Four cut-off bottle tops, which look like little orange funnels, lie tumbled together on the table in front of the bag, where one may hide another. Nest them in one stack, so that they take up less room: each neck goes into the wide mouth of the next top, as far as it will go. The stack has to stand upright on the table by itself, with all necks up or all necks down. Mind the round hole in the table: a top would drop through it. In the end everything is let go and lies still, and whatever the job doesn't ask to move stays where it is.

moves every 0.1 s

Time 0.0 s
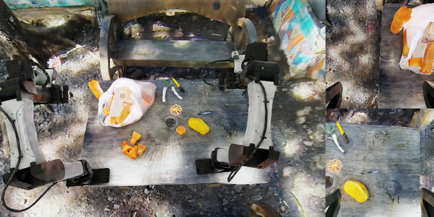C562 R570659366498588548600498508098 L393660348496588547600500509098

L503504495498499500460
L505507491496499500460
L514514483493499500478
L522518477492498501500
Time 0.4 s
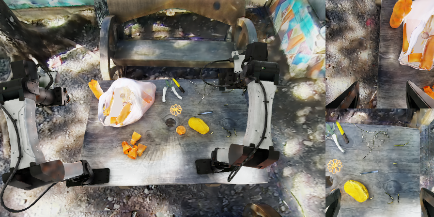C562 R570659366498588548600498508098 L396663346497591541600500508056

L531522470494498503500
L535525466497496505500
L535526465500495505500
L534526468503494505500
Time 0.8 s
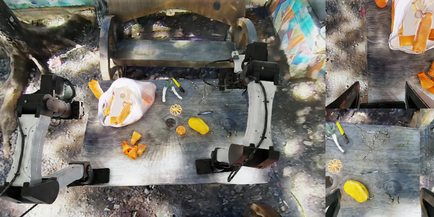C562 R570659366498588548600498508098 L411673334496593536600504503056

L532526470505493504500
L531526472506493504500
L530524476508492503500
L530524478510492501500
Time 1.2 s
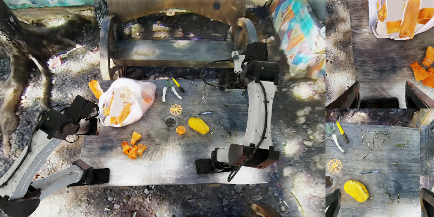C562 R570659366498588548600498508098 L425682324494592538600508497056

L530525480511492501500
L531526480511493500500
L533525480513494498500
L534525479514496497500
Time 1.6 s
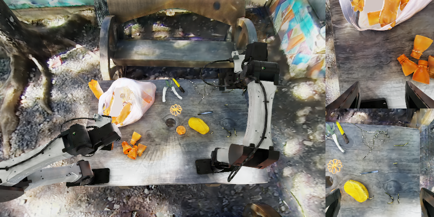C562 R570659366498588548600498508098 L438692314494589545599511491056

L536525478517499494500
L537524479518501492500
L537526478518506490500
L537528478518510488500
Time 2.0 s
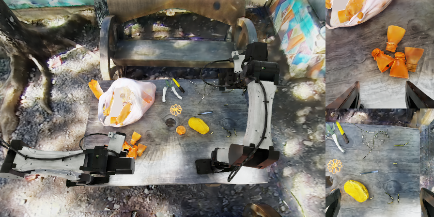C562 R570659366498588548600498508098 L453702304506581558598506480056

L527533485513510491500
L517537494509508494500
L506527503506503497500
L499518506505502501500
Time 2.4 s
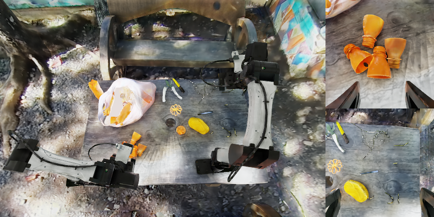C562 R570659366498588548600498508098 L460714301518577562597499474056

L498507505505501501500
L498503505504501502500
L498501504504501501500
L499500504503501501500
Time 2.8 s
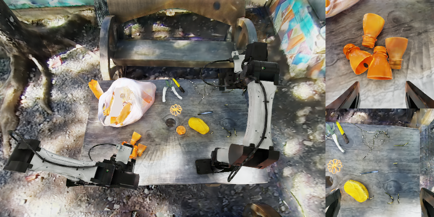C562 R570659366498588548600498508098 L460715301517576563596499474056

L499500504503501501500
L499500503503501501500
L499500503503501501500
L499500502
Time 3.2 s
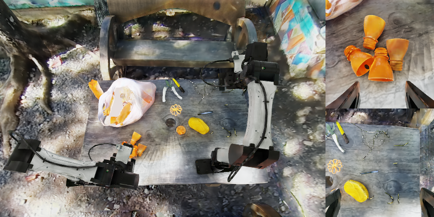C562 R570659366498588548600498508098 L460715302517575564596500473056

hold
hold
hold
hold
L500505500499501501500
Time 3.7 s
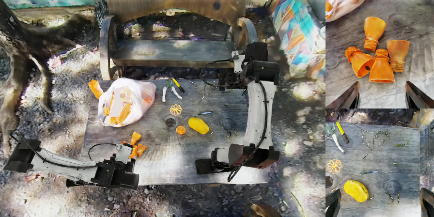C562 R570659366498588548600498508098 L460715302517574565596501473056

L500510500498502502500
L499523503499503503500
L499534505499504503500
L496537507499502504500
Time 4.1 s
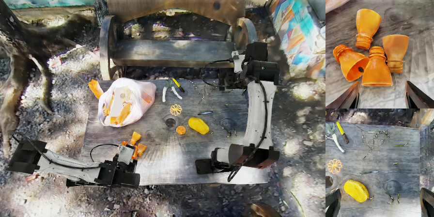C562 R570659366498588548600498508098 L461723303521574565595500470056

L496534507498501504500
L497522505499500502500
L497512504
L498505502
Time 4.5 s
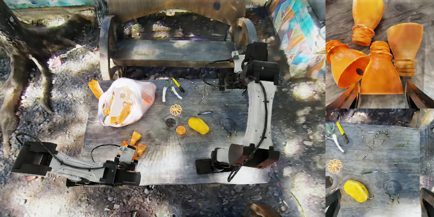C562 R570659366498588548600498508098 L460730305520574565595501469056

L499502502
L499502501
hold
hold
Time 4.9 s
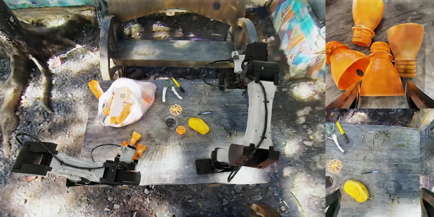C562 R570659366498588548600498508098 L460730305520574565595502469056

hold
hold
hold
hold
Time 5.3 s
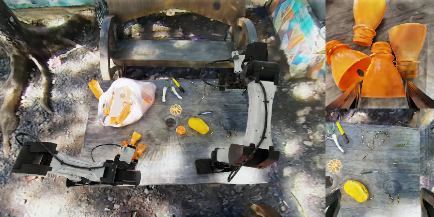C562 R570659366498588548600498508098 L460730305519574564595502470056

hold
hold
hold
L501499500501500500474
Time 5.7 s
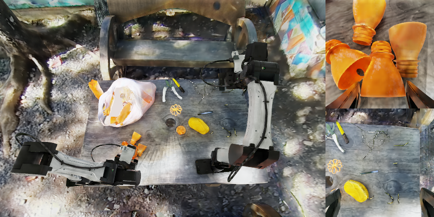C562 R570659366498588548600498508098 L460730305519575564595502470050

L501499500501499499474
L506493500501499497485
L511487499500499495486
L513483497500500494486
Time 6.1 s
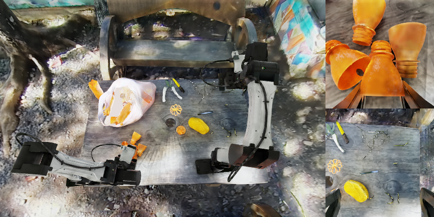C562 R570659366498588548600498508098 L461730305519574564595501470044

L514481495500501493490
L512471493499502494490
L510463492499502497490
L522452485499508497490
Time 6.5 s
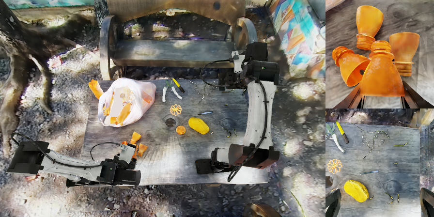C562 R570659366498588548600498508098 L461722304519575564595503468044

L533448478498514497490
L544466469499521498490
L550485463499526500490
L542515466500523502490
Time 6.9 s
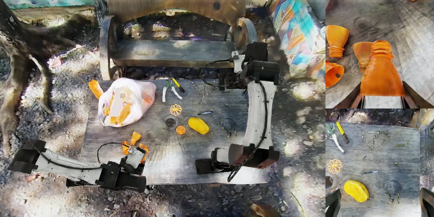C562 R570659366498588548600498508098 L475714296533574558587499451044

L533533472501519503490
L517537482501511503490
L501540491501505504490
L497529495500502503490
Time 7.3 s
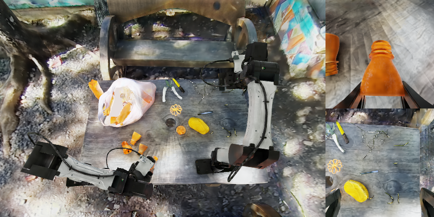C562 R570659366498588548600498508098 L483726291539574554582499442044

L497521496
L497511499501500501490
L497506503
L497503503
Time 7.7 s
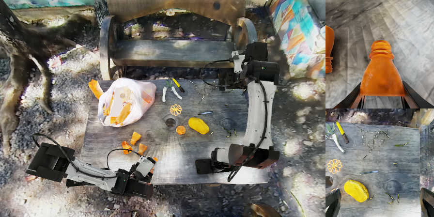C562 R570659366498588548600498508098 L482729291539575554582500442044

L498501502
L498501501
hold
hold
L498500501
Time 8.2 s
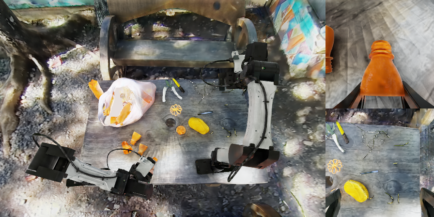C562 R570659366498588548600498508098 L482730292539575554581500442044

hold
hold
hold
hold
L500499501501499500520
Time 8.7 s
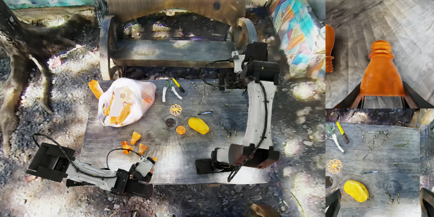C562 R570659366498588548600498508098 L482730292538575554581501442046

L500499501501499500520
L507491495499500497514
L514485489497501494500
L513484489495501495500
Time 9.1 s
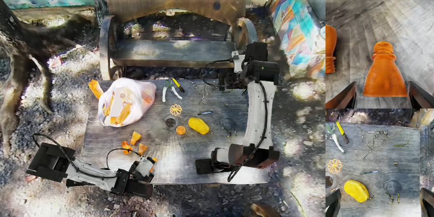C562 R570659366498588548600498508098 L482729292538574555581501442062

L512483491494501496500
L507480486488503502500
L505476482482506507500
L511471482472507511500
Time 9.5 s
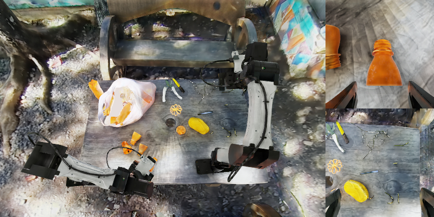C562 R570659366498588548600498508098 L480724290532582547580503441062

L514470485466508515500
L519471491463508516500
L522474494462508516500
L522483499463507517487
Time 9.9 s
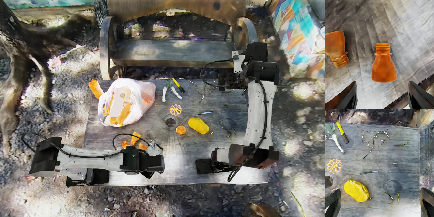C562 R570659366498588548600498508098 L482715294511598518581502441059

L522489502464507516487
L522494504465505516493
L521498505465504516500
L518507506471501515500
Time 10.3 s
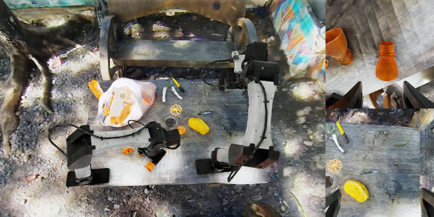C562 R570659366498588548600498508098 L485714299485598485580504441050

L514515506476499514500
L510515500484499508500
L509513496491499501500
L508504494494499498500
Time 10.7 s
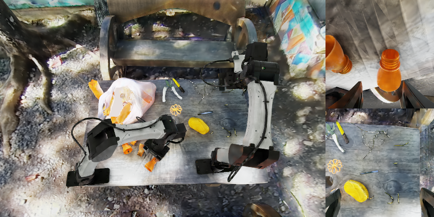C562 R570659366498588548600498508098 L486720301473592472580505440050

L507500494496499497500
L507500495496499498500
L506500495496499498500
L506500495496499498500
L507501495496499498500
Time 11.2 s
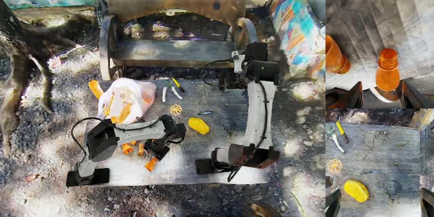C562 R570659366498588548600498508098 L486720301474592470580504440050

L506501496497499498500
L505500498
L504499499
L503499500
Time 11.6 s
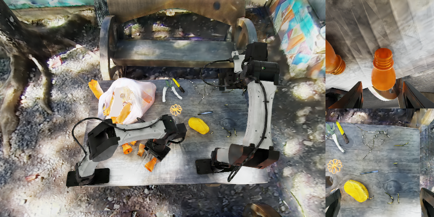C562 R570659366498588548600498508098 L487720300475591468580501441050

hold
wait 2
L495506496500500503500
L490512490499500505500
L489523489498500506500
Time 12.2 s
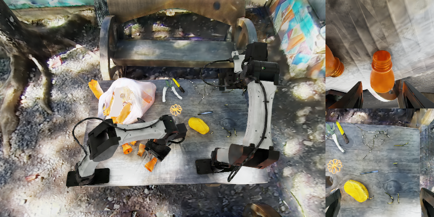C562 R570659366498588548600498508098 L488721300476591468581501441050

L486531488498499506500
L486532487498499506500
L484527487498499506500
L493515494500499503500
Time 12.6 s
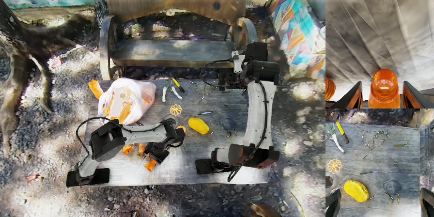C562 R570659366498588548600498508098 L486730298474591467580501440050

L502506501501499500500
L502501502
hold
hold
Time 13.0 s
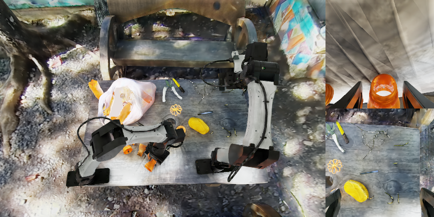C562 R570659366498588548600498508098 L486731298474591467580501440050

hold
L500500499501499500467
L500500500501499500467
L496499498501499502485
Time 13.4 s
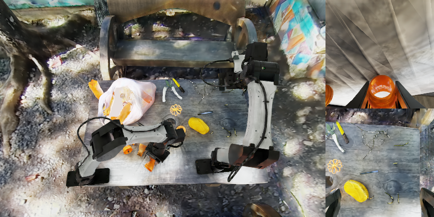C562 R570659366498588548600498508098 L487731298475591467581501441030

L491498496502500503487
L491495497504499503487
L490493499506499503487
L491483505515497500490
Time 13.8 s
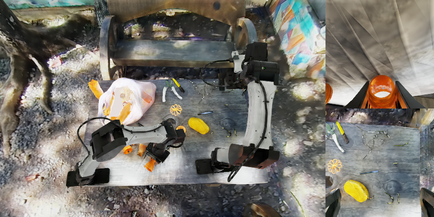C562 R570659366498588548600498508098 L486731298474591469582504442030

L492474511525495497490
L498467518536493490490
L502465523544491485490
L502467526547490484490
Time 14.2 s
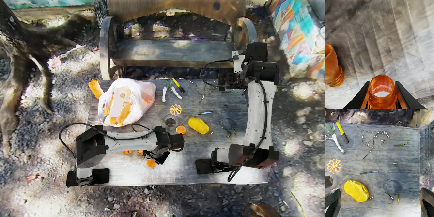C562 R570659366498588548600498508098 L489723302488599500585510449030

L501470528548489484490
L501473530547489483490
L501473531548489483490
L500476531548490484490
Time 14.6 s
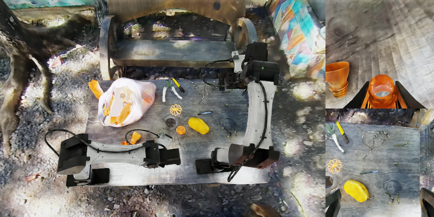C562 R570659366498588548600498508098 L493717307505590543591513461030

L500480530548490485490
L498481527548491485490
L498479525548491484490
L496484521547492486490
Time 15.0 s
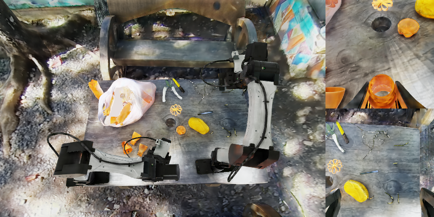C562 R570659366498588548600498508098 L498715313517561577596508473030

L493490517546492489490
L491503512539494493490
L490513508533495495490
L488518505521496501490
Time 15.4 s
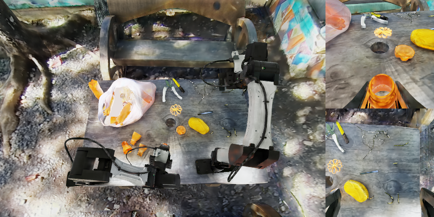C562 R570659366498588548600498508098 L501719316519530593598499480030

L485521502511498507490
L494508503505499503490
L501500504502499499490
L499498504
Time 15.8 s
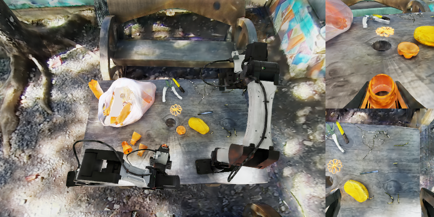C562 R570659366498588548600498508098 L501723316519526595598500481030

L498499503502499503490
L498498502502499503490
L498498502502499502490
L498498502
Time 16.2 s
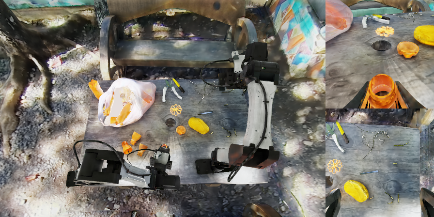C562 R570659366498588548600498508098 L501723316518527595598500481030

L497498502
L498498502
L498498502
L498498502
L498498502
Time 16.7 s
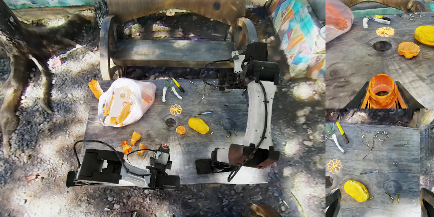C562 R570659366498588548600498508098 L501723316518526595598501481030

L499499502
hold
hold
hold
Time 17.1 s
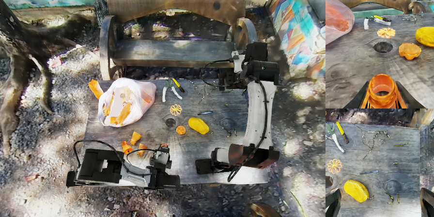C562 R570659366498588548600498508098 L500722316517525595598502482030

hold
L500500500500500500531
L500500500500500500531
L501494497501501499519
